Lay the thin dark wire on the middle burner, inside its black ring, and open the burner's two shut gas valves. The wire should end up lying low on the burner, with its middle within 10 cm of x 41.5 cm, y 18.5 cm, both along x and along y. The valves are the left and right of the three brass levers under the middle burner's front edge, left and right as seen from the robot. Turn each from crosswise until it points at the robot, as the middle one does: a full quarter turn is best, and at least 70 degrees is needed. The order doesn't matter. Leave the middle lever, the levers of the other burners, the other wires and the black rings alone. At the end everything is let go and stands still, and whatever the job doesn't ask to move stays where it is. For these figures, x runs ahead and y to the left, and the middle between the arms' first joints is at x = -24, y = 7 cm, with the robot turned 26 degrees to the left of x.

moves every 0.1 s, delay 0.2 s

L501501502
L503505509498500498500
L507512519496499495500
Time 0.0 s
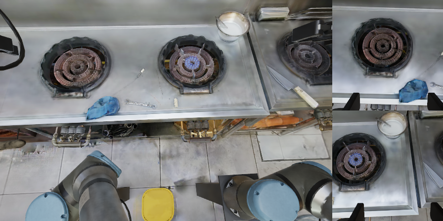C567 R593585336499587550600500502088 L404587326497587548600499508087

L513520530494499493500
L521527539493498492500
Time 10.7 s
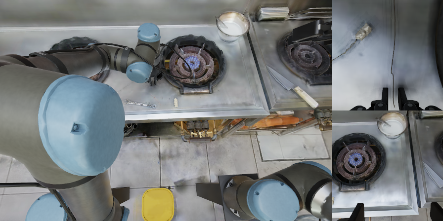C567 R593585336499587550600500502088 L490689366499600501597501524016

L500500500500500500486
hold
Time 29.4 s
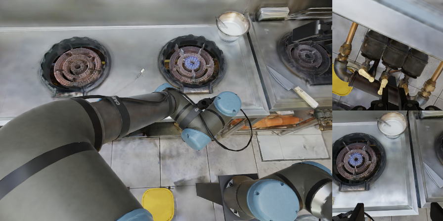C567 R593585336499587550600500502088 L549693304499600500587500549016

L486501501500478500500
L486501501500478500500
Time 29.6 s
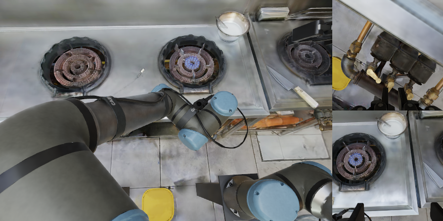C567 R593585336499587550600500502088 L547693304499600500580500560016

L487502501500478500500
L488502501500478500500
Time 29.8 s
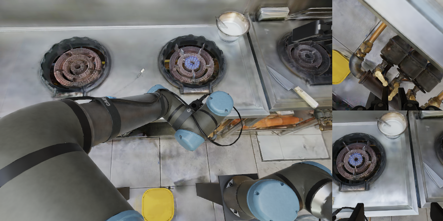C567 R593585336499587550600500502088 L544693304499600500570501571016

L490503501500478500500
L491503501500478500500
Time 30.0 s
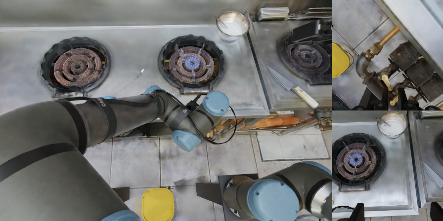C567 R593585336499587550600500502088 L542694304499600500560501580016

L494504500500477500500
L496504500500477500500
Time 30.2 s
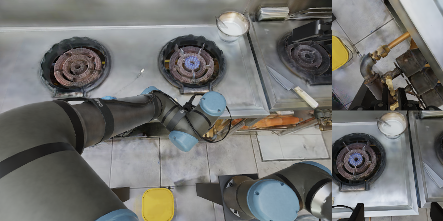C567 R593585336499587550600500502088 L540694305499600500548501588016

L498506500500486500500
L498509500500495500500
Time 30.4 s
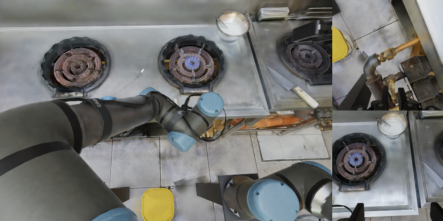C567 R593585336499587550600500502088 L539695305499600500534500594016

L499510500
L500509500
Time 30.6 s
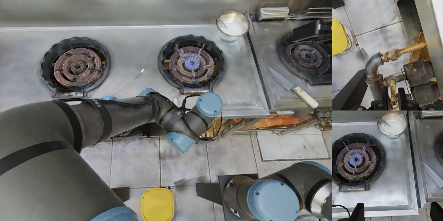C567 R593585336499587550600500502088 L539695305499600500526500597016

L500506499500508501500
L499505498500516501500
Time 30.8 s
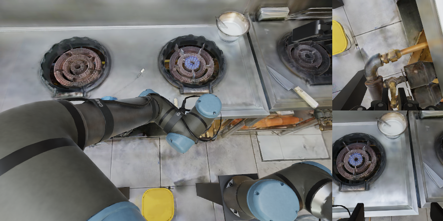C567 R593585336499587550600500502088 L539697305500600500526500596016

L499503498500522500500
L499502499500521500500
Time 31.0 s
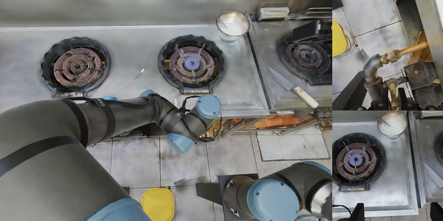C567 R593585336499587550600500502088 L539698305499600500532500595016

L499501499500521500500
L498501499500522501500
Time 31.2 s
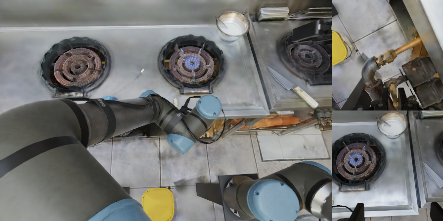C567 R593585336499587550600500502088 L538698304499600500545500589016

L499501498500522500500
L499500498500522500500
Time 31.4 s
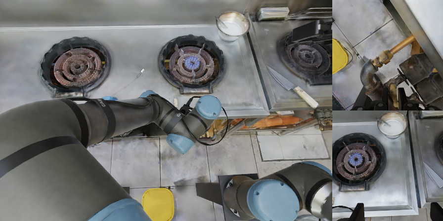C567 R593585336499587550600500502088 L538698304499600500556500583016

L499500499500522500500
L499500499500522500500
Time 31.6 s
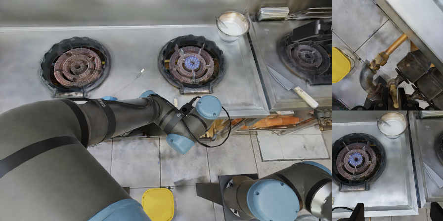C567 R593585336499587550600500502088 L538698304499600501567500574016

L499500499500522500500
L499500499500521500500
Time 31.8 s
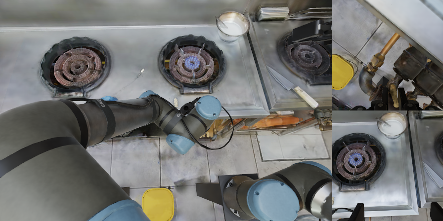C567 R593585336499587550600500502088 L538698304500600501577500563016

L498500499500522501500
L498500499500522501500
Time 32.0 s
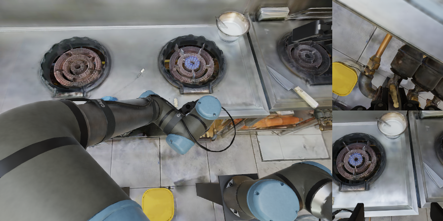C567 R593585336499587550600500502088 L537698304500600501585500552016

L498500499500522500500
L499500500500521500500
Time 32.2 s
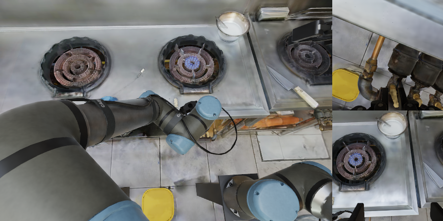C567 R593585336499587550600500502088 L537698303499600501592500540016

L498500500500522500500
L498500500500522500500
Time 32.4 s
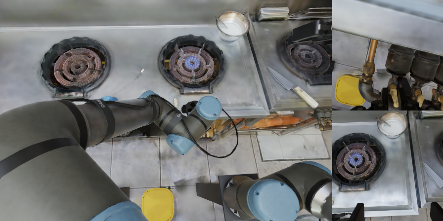C567 R593585336499587550600500502088 L537698303500600501596500526016

L498500500500522500500
L498500500500521500500
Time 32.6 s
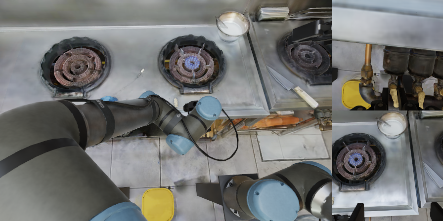C567 R593585336499587550600500502088 L536698303500600501599500513016

L498500501500522500500
L498500500500522500500
